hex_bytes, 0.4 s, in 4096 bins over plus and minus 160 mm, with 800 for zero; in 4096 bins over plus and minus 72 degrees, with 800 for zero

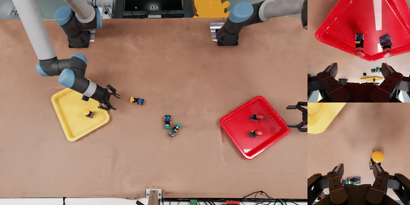R -220 846 296, 60 78 -14, 22 0 98, 58. L 669 793 200, -72 66 19, -25 1 -97, 85. Camera 942, -1 94 33, 100 1 0

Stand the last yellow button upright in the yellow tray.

6C697E9457FF7EE801517800800800800800800003
